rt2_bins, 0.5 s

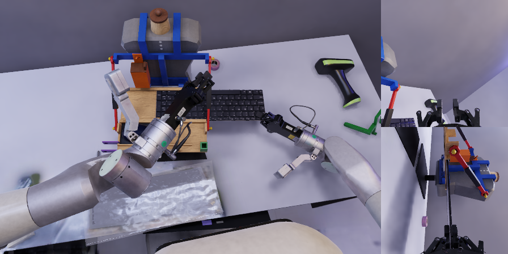R 422 -259 99, 69 72 1, -2 0 100, 5. L 430 -67 363, 67 -74 3, -49 -42 76, 19. Camera 124 29 848, 38 -9 -92, -22 -98 0

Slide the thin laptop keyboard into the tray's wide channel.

0 130 139 128 128 128 128 247 128 128 128 128 128 128 184
